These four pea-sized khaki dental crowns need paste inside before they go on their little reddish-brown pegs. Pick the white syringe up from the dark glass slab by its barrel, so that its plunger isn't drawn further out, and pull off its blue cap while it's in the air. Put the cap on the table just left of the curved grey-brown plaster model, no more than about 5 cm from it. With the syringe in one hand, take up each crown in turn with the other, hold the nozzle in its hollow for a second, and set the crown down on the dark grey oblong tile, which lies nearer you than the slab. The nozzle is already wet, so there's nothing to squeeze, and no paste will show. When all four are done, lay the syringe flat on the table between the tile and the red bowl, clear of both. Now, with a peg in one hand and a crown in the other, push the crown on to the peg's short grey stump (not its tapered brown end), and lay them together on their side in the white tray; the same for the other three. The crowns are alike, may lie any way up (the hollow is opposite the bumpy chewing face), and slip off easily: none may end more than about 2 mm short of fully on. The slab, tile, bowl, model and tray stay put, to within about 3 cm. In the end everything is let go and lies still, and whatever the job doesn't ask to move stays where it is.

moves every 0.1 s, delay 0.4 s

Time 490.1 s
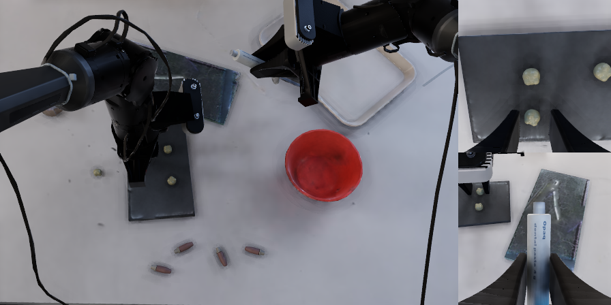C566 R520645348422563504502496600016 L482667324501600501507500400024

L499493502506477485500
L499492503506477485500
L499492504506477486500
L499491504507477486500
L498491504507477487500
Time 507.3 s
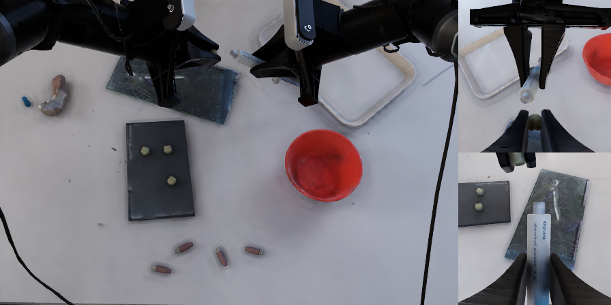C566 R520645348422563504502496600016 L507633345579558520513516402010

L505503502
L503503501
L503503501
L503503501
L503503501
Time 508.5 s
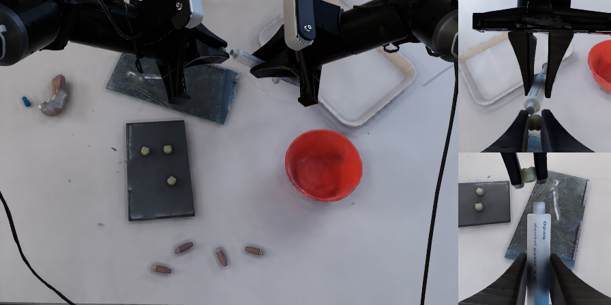C566 R520645348422563504502496600016 L510634347580556520514516402010

L503504502
L505505503500501499500
L506505502
L504503501
L503501500
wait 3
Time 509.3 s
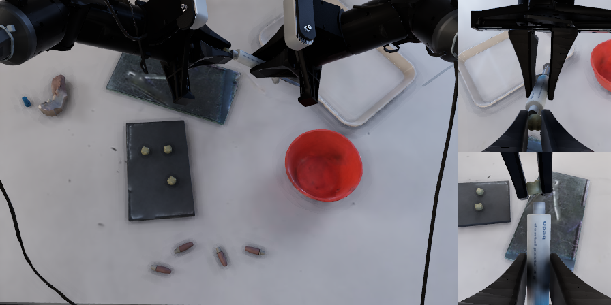C566 R520645348422563504502496600016 L511636348581556520513516402010

hold
L501501500
L503503500499501500500
L504504500
L503503500
L502502500
L502501501
hold
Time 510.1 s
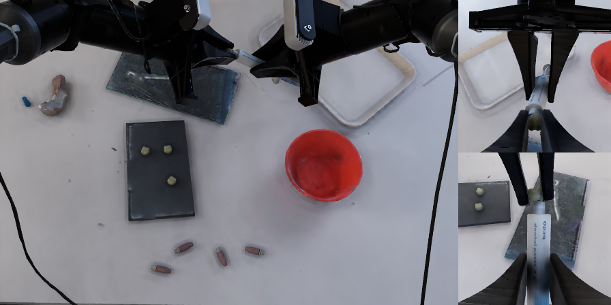C566 R520645348422563504502496600016 L512636348581556520513516402010

L501501501
hold
L501501501500501500500
hold
hold
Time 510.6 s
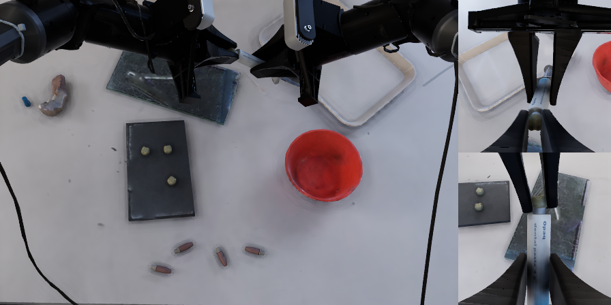C566 R520645348422563504502496600016 L513637349581555519512516402010

L500500500
L500500500
hold
hold
hold
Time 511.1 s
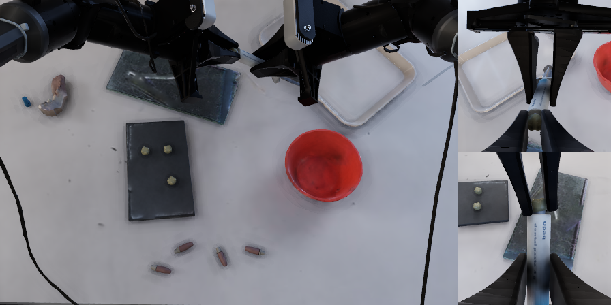C566 R520645349423563504502496600016 L514637349581555519512516402010

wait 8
L501500500
L492494498
L483489497
L483493488498501503500
L483499482496502506500
R501500502 L489511471492503511500
R501500502 L493521463489505514500
R501501502 L496519468490504512500
R501500502 L496520466491504513500
R501500502 L493521464490504515500
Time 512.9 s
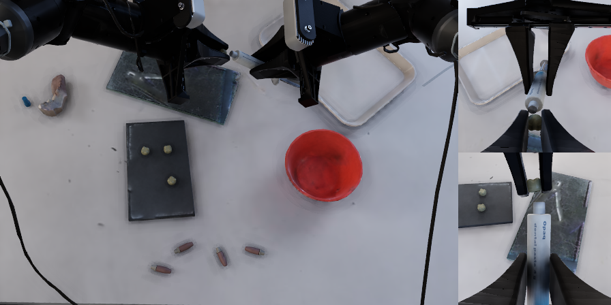C566 R519645348422563503501497600016 L509636346579559516510514401010

R501500502 L493516471493503512500
L489518470493503514500
L486520467493502517500
L489515473494501514500
L485516473495501516500
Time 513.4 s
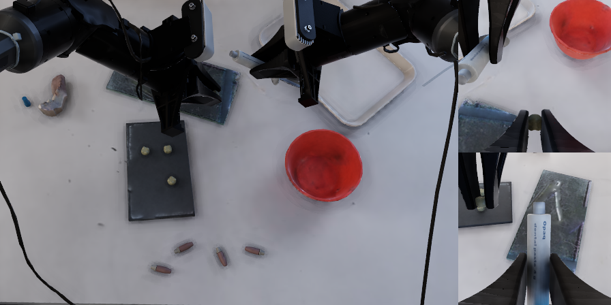C566 R519645348422563503501497600016 L507646333566575502503500400010

L481517473496501518500
L475519471496501521500
L472519471497500523500
L470516475500499524500
L468514478502499524500
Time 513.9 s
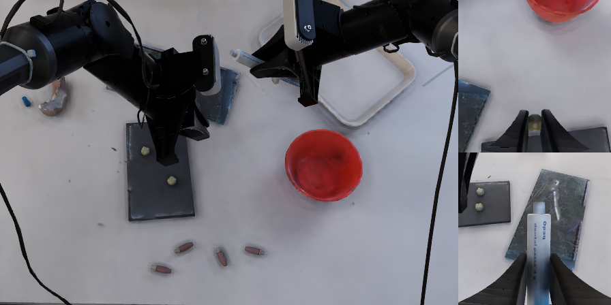C566 R520645348422563504502496600016 L503652325551586495501493400010

L468510484505499523500
L467507488506499522500
L473507492506499518500
L479508495506499513500
L487512496504500508500
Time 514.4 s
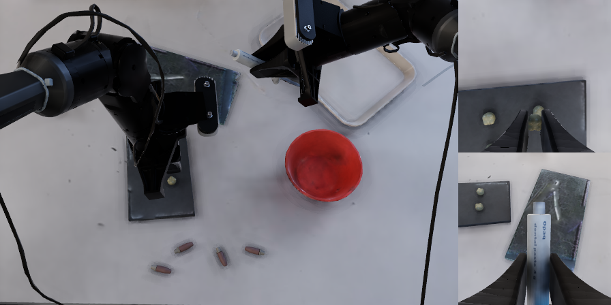C566 R520645348422563504502496600016 L492659314519598494505493400010

L493513498503500504500
L497512500
L499513500
L499513499
L499513499
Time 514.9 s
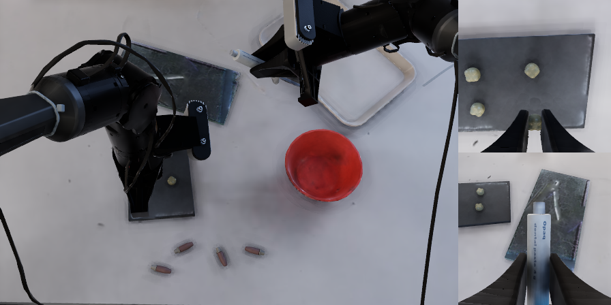C566 R520645348422563504502496600016 L485663312501600499507499400010

L499513499
L499513499
L499510499
L499506498
L499504498
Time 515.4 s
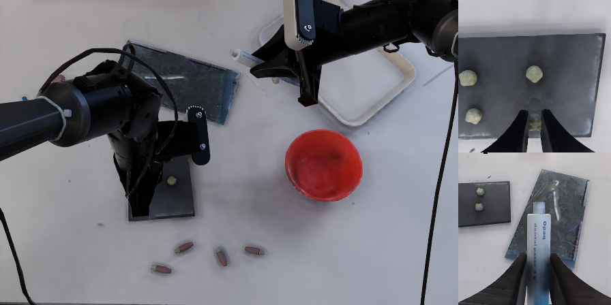C566 R520645348422563504502496600016 L485667312501600500508500400010

L499504498
L499503499
L499503498
L499503499
hold
hold
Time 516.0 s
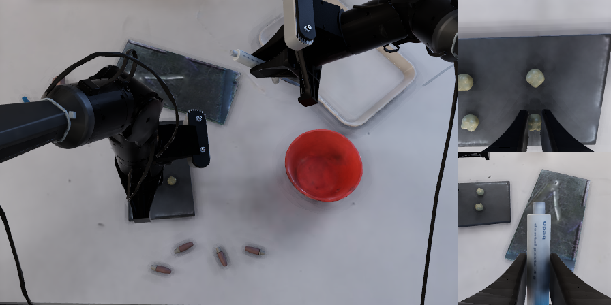C566 R520645348422563504502496600016 L485668312501600500508500400010

hold
R498501496496502497490 L500500500500501500519
R495502492493503494490 L500500499500500500519
R493504487488506490490 L499486499500500500511
R491505483486508487490 L499472500
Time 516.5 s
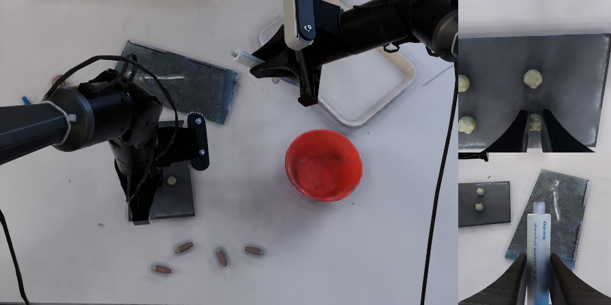C566 R520645348422563504502496600016 L484669312501600500507500400010

R493506484486510487490 L486467500
R494506486487510487490 L473468500
R497506489489509489490 L469476500
R499506491491509490490 L462485498
R499505493493509490490 L458489497
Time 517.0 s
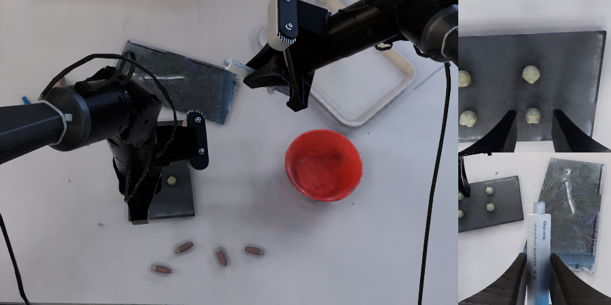C566 R517646343430571499508508599016 L484666312501600500507500400028

R498505493494510490490 L454491496
R499504495495507493490 L467492497
R500505495495508493490 L468493497
R500505494495508492490 L465492497499500500500
R500506493494510490490 L457492496
